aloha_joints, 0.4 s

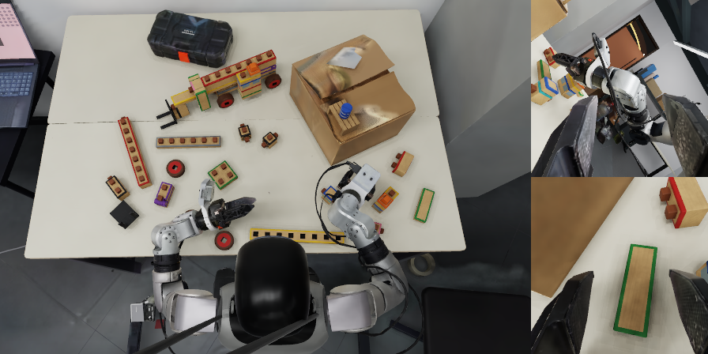R joints -22 -41 15 -21 81 21 -80, 331 -255 69, 67 -47 -57, -60 -79 -6, 55. L joints -17 27 11 -11 -83 68 -40, 239 44 169, 24 -94 25, -55 9 83, 46. Camera 14 3 1034, 32 0 -95, -2 -100 -1
[-0.292, 0.469, 0.197, -0.194, -1.440, 1.183, -0.704, 0.56, -0.379, -0.721, 0.265, -0.370, 1.418, 0.365, -1.398, 0.67]

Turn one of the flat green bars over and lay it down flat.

[-0.292, 0.469, 0.197, -0.194, -1.440, 1.183, -0.704, 0.58, -0.500, -0.624, 0.224, -0.176, 1.476, 0.413, -1.506, 0.67]
